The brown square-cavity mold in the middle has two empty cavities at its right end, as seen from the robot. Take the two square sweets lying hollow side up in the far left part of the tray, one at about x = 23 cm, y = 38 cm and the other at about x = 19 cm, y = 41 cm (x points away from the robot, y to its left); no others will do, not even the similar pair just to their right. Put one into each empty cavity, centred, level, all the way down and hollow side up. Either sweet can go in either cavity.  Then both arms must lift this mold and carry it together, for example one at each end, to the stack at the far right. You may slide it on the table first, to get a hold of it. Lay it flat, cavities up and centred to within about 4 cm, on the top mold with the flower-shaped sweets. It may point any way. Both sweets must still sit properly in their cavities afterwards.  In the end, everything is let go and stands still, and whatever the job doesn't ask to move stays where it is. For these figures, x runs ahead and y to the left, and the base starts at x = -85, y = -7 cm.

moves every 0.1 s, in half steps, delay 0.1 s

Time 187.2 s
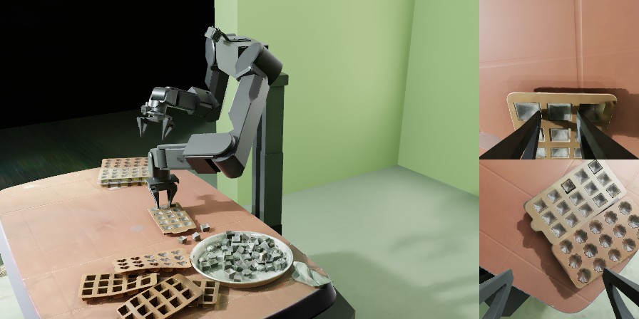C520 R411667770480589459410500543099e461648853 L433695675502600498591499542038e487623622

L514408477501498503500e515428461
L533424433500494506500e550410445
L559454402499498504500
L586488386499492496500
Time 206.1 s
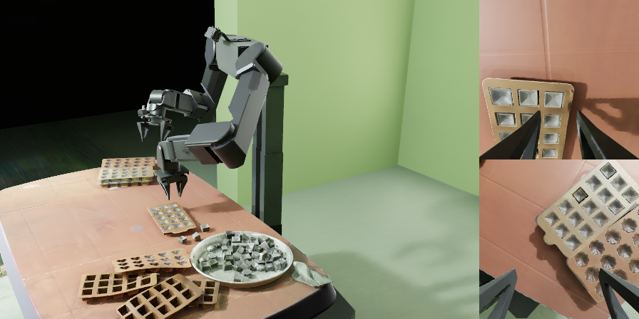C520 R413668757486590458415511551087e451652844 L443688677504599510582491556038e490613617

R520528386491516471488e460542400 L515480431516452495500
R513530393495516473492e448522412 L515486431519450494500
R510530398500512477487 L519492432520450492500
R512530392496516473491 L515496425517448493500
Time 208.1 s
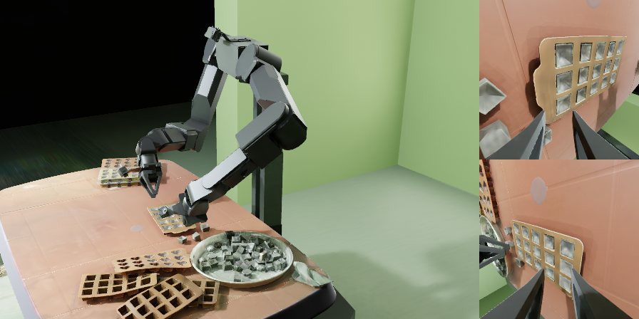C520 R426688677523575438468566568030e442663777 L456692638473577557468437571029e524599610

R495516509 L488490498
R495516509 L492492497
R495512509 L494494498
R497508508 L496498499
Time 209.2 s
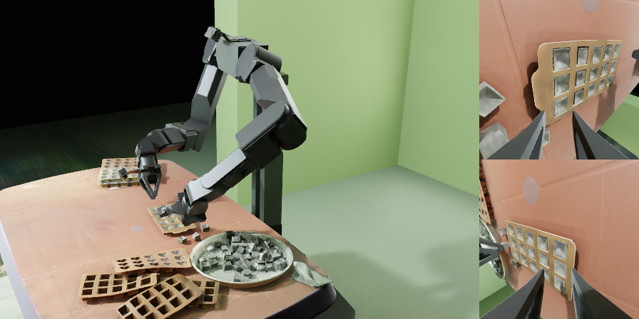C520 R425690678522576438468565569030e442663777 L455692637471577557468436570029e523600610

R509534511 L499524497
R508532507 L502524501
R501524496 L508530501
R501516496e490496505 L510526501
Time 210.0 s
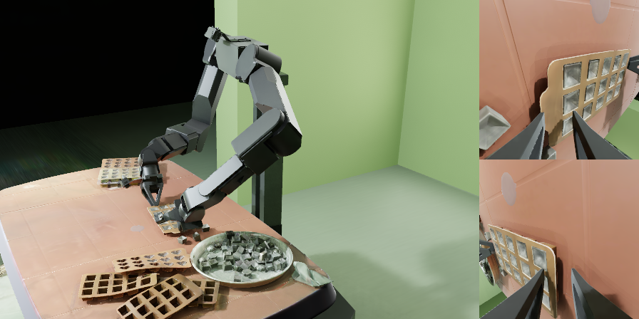C520 R426699678521577439470564571030e443663778 L452697637469576556468436569029e521605611

R512496479 L507508523
R515496475e488490485 L505506527e507510504
R517498476e486488487 L504504531e507512504
R509498486 L501500528
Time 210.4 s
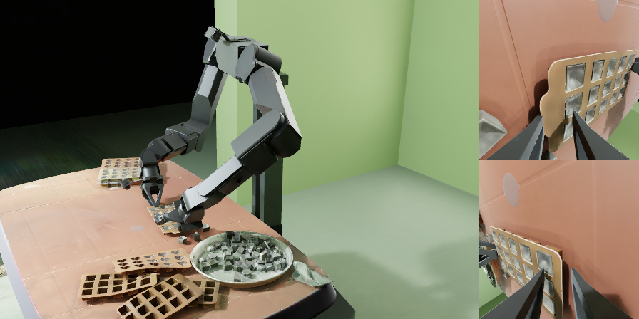C520 R427699675521576439470565570029e442663777 L452699639470577556466437570029e521606611

R507496492 L503498516
R506496494 L507500511
R506496494 L507500511
R506496494 L507500511
R506496494 L507500511
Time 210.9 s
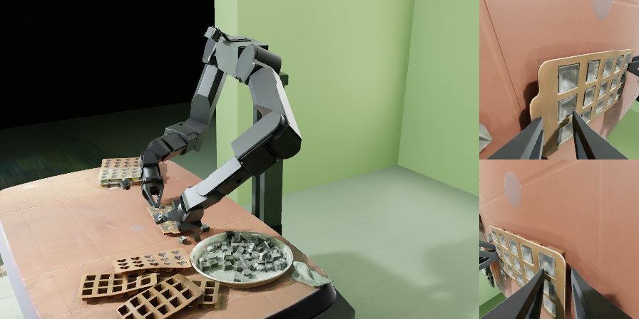C520 R427699675521576439470564570029e441662776 L451698641470577556467436570029e521607612

R504496493 L506498506
R506496494 L503498503
R504496495
R501496496
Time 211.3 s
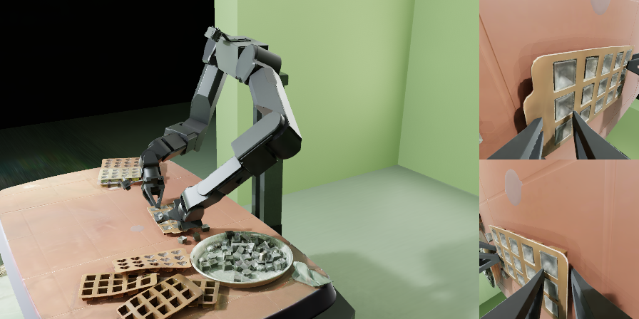C520 R428699675522576439470564570029e441662776 L452698642470577557468436570029e521607612

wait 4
R499498497
R499498496
R499500496499500502495 L501500498499500502495
R501500498500500500495 L501500498499500502495
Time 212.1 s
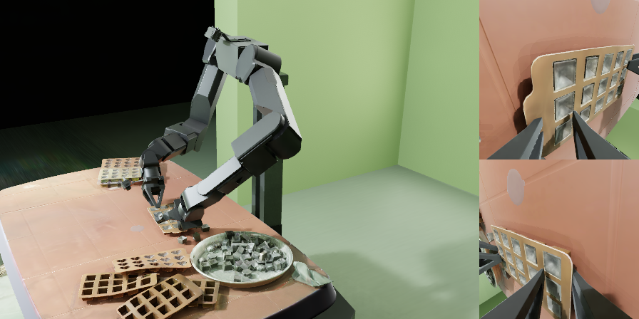C520 R428699674521576439470564570027e441662775 L452699642471577557468436570027e521607612

R502500501500500500492 L501500498500500500492
R501496498497500501492 L496496499499500502492
R503496499497500501492 L496496499499500502492
R503496499498500499495 L497498501499500502495
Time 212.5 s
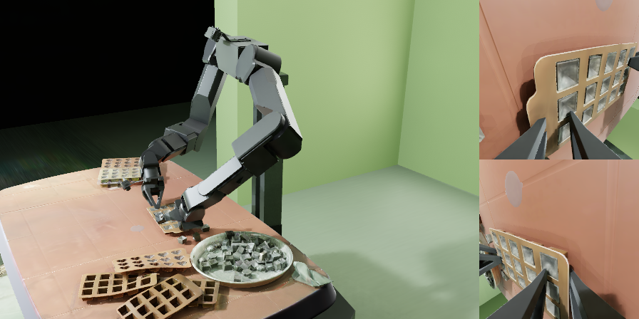C520 R427699674521577439470564570024e441662775 L453699641471577556467437570022e521607612

R502498501500500500495 L497498501500500500495
R503492499500500500506 L497494503500500500506
R504488495 L498490506
R502478494e483490500 L498482506
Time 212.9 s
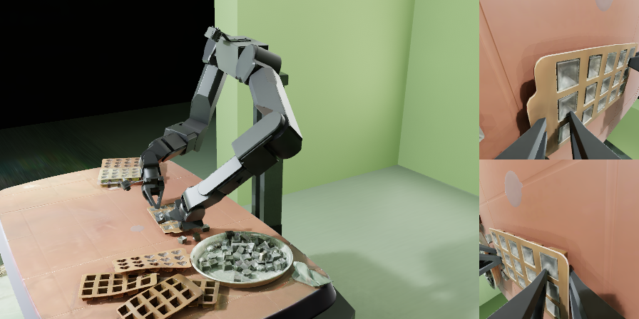C520 R428699674521577440471564571023e440661775 L453699642471578556467437570022e522606612

R504470493e478488501 L497476503
R502460494496496505500 L494468504
R500458494495496502500 L490466503
R502468494 L493474502
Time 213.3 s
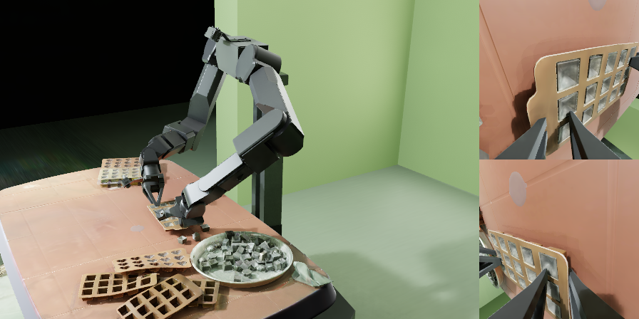C520 R428695674522577440472564572023e438660775 L453695642472578556467437571022e523604611

R502478494 L492484504
R504486495 L494492504
R504488495 L494494504
R504486495 L494494504
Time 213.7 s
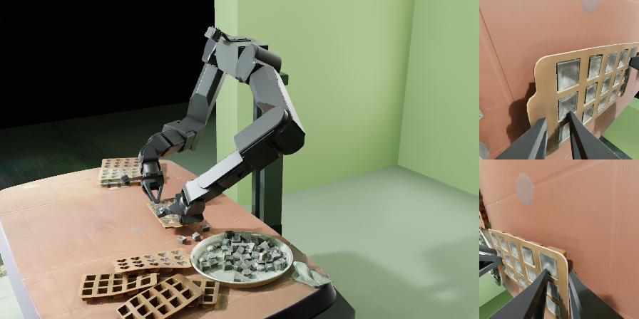C520 R428694674522577440471564571022e437660775 L453694641471578556467437571022e523603611

R504488495 L495492502
R504488495 L495494502
R504490495 L497496503
R506494496 L499498504
R504494495 L499498504
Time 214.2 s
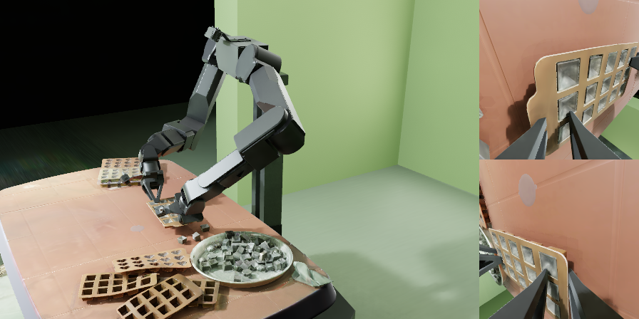C520 R427693674521577439470564571022e437660776 L453693641471578556467437571022e523602611

R503478497 L496482505
R503464497 L498468506
R496442505 L488446515
R490432518 L482434528
R472444550496500505506 L467444560
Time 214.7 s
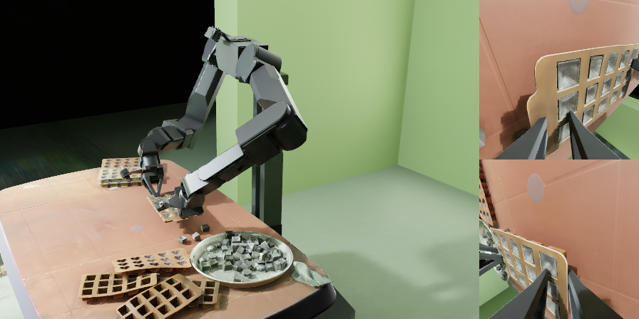C520 R427685676523577440471564571021e434659778 L452686643472579555465438570022e524599610

R460462573 L456460586502504505500
R451482593 L448480609504506506500
R445494598500504500506 L439490621506506506500e458574513
R445498599 L442494624507506504500e451582519
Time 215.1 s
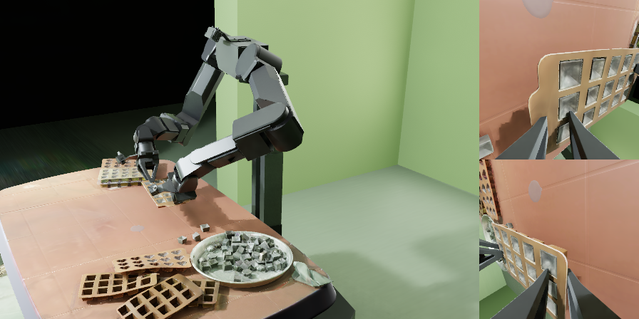C520 R419680692522577440468564570019e430657791 L443681658471579553465439571021e520603611

R449502599 L446494621507504505500
R453504598 L452498621505506504500
R451502599 L448494620505508504500
R451502599 L447494622505508504500
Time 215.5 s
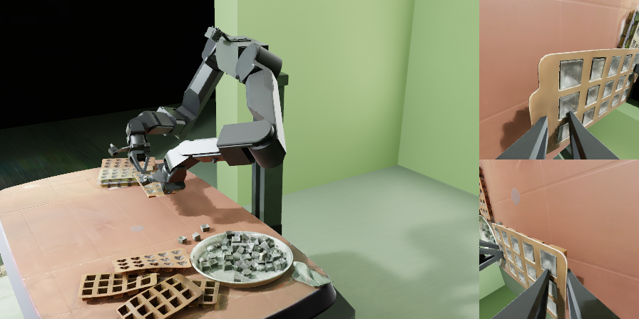C520 R409680711522577439468564570019e428654809 L434681677470579554465438570021e510617615

R453504600 L447496622505508504500e422580547
R453504600 L449496622505506504500e422580555
R451502599e502464585 L449494622508504503500
R452504598e501458583 L450494620505506504500
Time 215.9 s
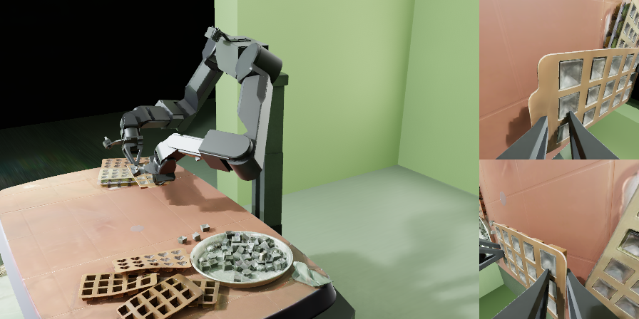C520 R400679731522576438469565569018e428649826 L425682696471579555465438570021e495629624

R449508599503504499506 L444492620504506506500
R449510599503506497500 L442494620505506504500
R449510599503506497500 L444496620504504501506
R453514600501506496500 L447500622e418550597
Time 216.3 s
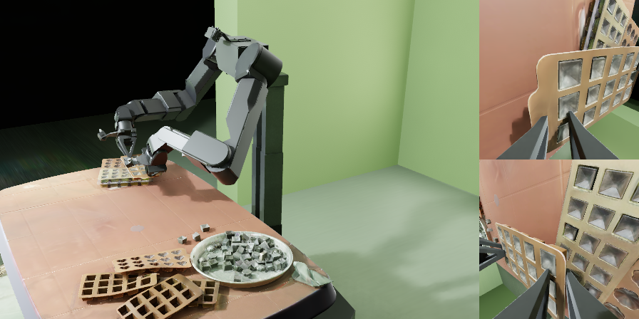C520 R390678750521576439467564569018e429640840 L415681715470578555466438571021e480638636

R454516603501506496500e506452557 L447500622504504501500e423544600
R455516601502506494500e501448553 L449502622506504500500
R455516601506502496500 L446500621
R452514596 L443496616
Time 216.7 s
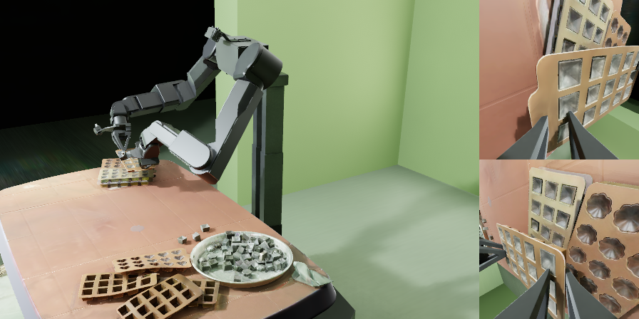C520 R381679770521576439468564570017e430632850 L405682735471578556467437570020e467644653

R454512596501506496500 L443494616
R459516583501506498500 L451502606
R463522570501506498500e488470511 L457508593e458508591
R479534543501504496500e485478501 L472518564e477510566
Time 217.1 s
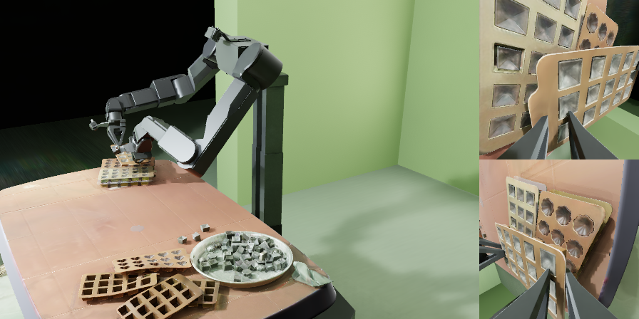C520 R372680786519576437469565569017e429626854 L396683751471578555469438571020e457645666

R492542529504500495500 L484524552
R502534507 L496518530
R507526498502502494500 L500510523
R508514496 L501504522
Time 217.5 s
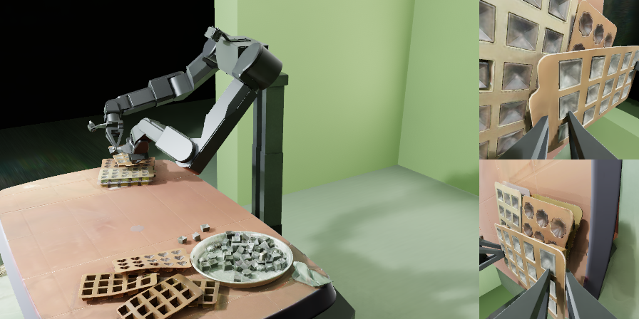C520 R370683790519576439470564570016e428624855 L394686755471577556468437570019e455646672

R506512496 L501502522
R506510496 L501502522
R508510496 L501500522
R506510496 L501502522
R506510496 L501502522
R508520496 L501510522
R506528496 L501516522
R508532496 L501518522
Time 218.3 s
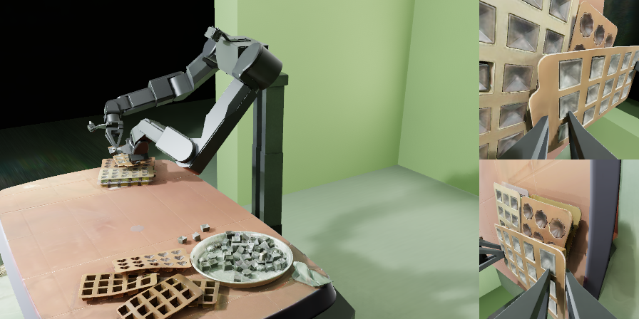C520 R369684790519577438469564570016e428624854 L394687755471577557469436570019e455647672

R510534495 L501518522
R510532497e489494494 L503516522
R510532497e487492494 L503516522
R513528500504498495500 L502512524
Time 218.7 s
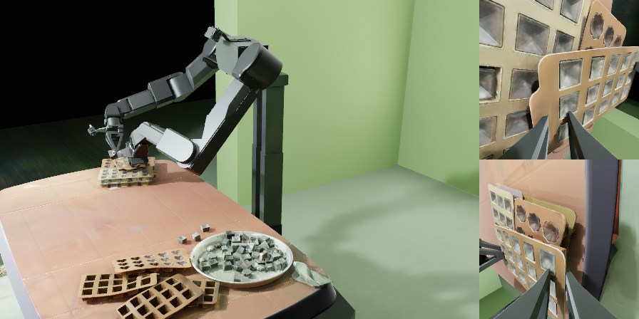C520 R370689790519577439470564571016e427624853 L394690754471577556468437570019e456647672

R508522494 L502514524500502500506
R509518492 L504512525
R509516492 L506508525
R509514492 L506508525
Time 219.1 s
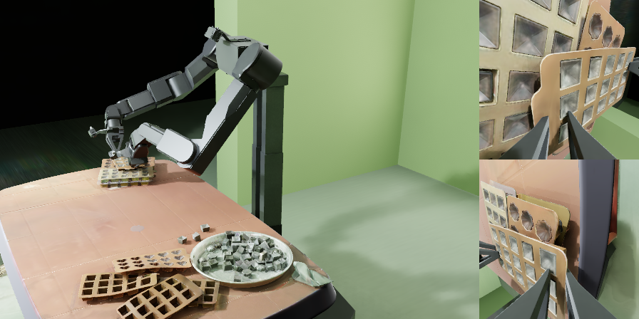C520 R370689791519577439470564571016e426624853 L393690755470577557469436570018e456647672

R507514492 L506508525
R507512492 L506508525
R507512492 L506508525
R507514492 L506508525
R507514492 L506508525
R506510496499500497514 L507504517500502500514
R502506501500500500513 L506500508499500502511
R495498515500502500508 L508500490498500499506
R487490532 L509500474
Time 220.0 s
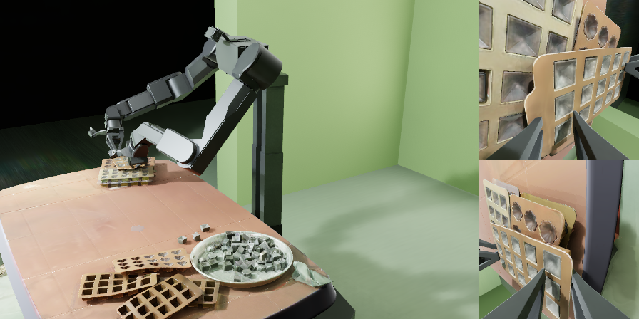C520 R371689789520576438468565569028e426624853 L394689756470576557469436570030e456647671

R483484543503506499500 L511492462
R478476552504506501500e495464520 L511486455
R470448564506508502500e496446530 L512458453
R468432574508508501500 L511436451
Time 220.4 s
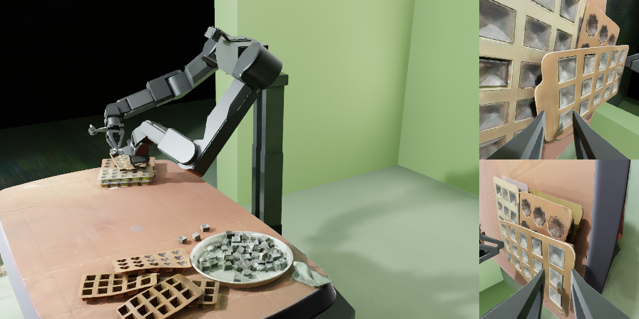C520 R369684793522575437469566568028e426620855 L397684750471577556469437571029e457646667

R479454550506506502500 L503452467
R488484523503504503500 L497484484
R494498511 L503510492
R494500511 L503514492
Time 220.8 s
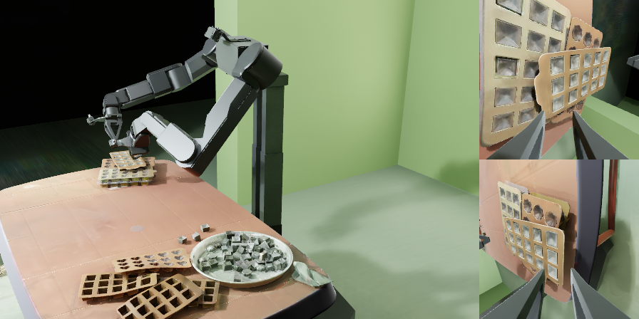C520 R368678799520576438469565570028e426615858 L396676747469576557471435570029e457644663

R494500511 L503514492
R494500513 L504514493
R494498511 L503514492
R494500511 L503512492
R497500509 L502510494
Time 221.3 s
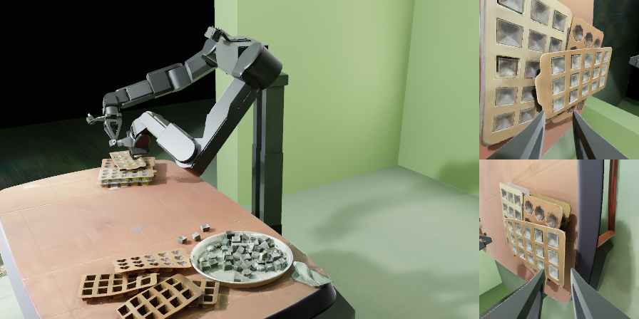C520 R367678799520576438469565570028e426615858 L396677747469576557470436570029e457644663

R498500506 L502506494
R499500504 L501504496
hold
hold
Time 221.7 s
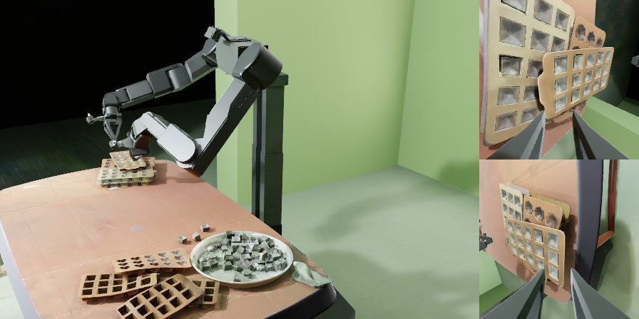C520 R367677799519576438469565570028e426615858 L397677746469577557470436571029e457644663

hold
hold
hold
hold
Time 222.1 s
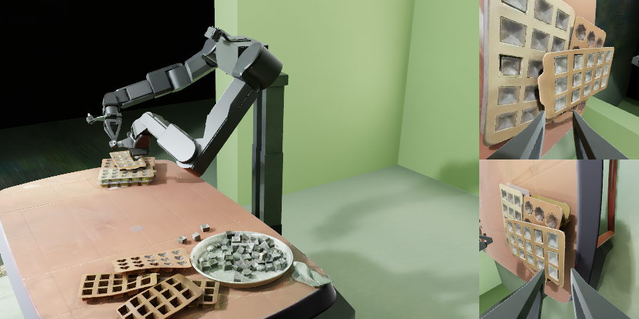C520 R367677799519576438469565570028e426615858 L397677746469577557470436571029e457644663

hold
hold
hold
hold
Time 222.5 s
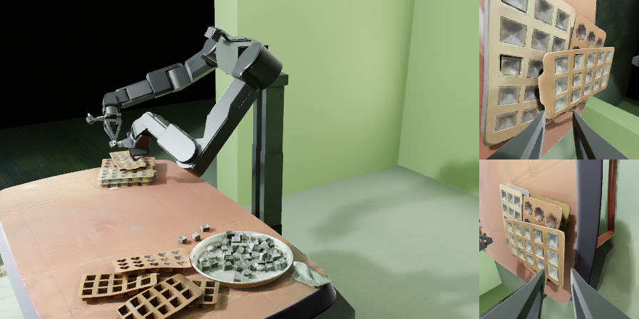C520 R367677799519576438469565570028e426615858 L397677746469577557470436571029e458644663

hold
hold
hold
hold
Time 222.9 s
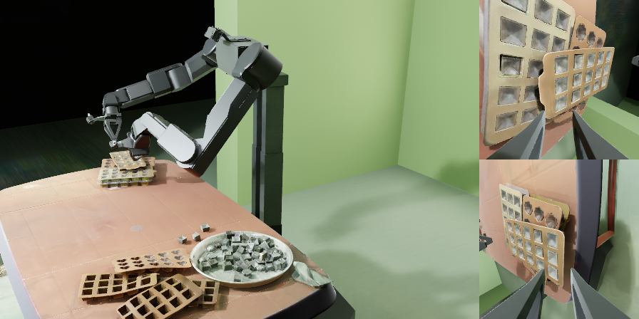C520 R367677799519576438469565570028e426615858 L397677746469577557470436571029e458644663

done
